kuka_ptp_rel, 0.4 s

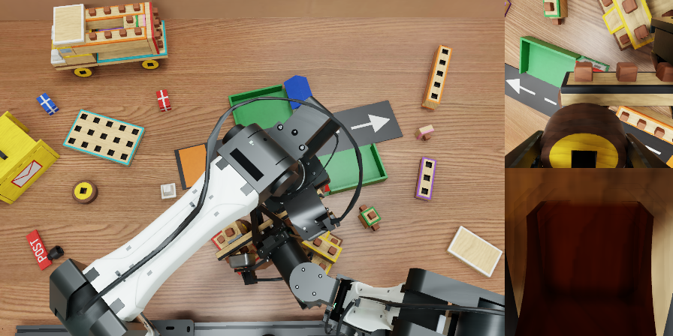R joints 67 93 12 72 37 -106, 225 22 139, 86 49 -10, -10 37 92, 27. L joints -47 98 95 -68 8 104, 242 -50 222, 14 -34 -93, -43 83 -37, 51. Camera 31 40 899, 34 -1 -94, -2 -100 0

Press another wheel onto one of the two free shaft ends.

R: PTP_REL {A1 -0.02, A2 0.06, A3 0.01, A4 0.12, A5 -0.01, A6 0.01}
R: GRIP(0.0)
L: PTP_REL {A1 0.02, A2 0.11, A3 -0.01, A4 0.15, A5 0.03, A6 0.02}
L: GRIP(10.4)
